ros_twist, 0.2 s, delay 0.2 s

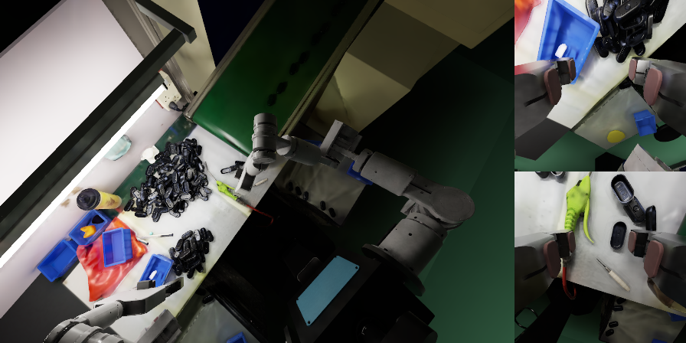R 548 -49 48, 15 16 -98, 43 -90 -8, 101. L 440 453 113, -8 0 -100, -63 -77 5, 102. Camera 383 5 1037, 14 -15 -98, -70 -72 1

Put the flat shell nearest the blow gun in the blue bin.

right_twist: {linear: {x: 0.020, y: -0.041, z: 0.033}, angular: {x: -0.13, y: 0.09, z: -0.04}}
right_gripper: {position: 0.101}
left_twist: {linear: {x: 0.000, y: 0.000, z: 0.000}, angular: {x: 0.00, y: 0.00, z: 0.00}}
left_gripper: {position: 0.102}
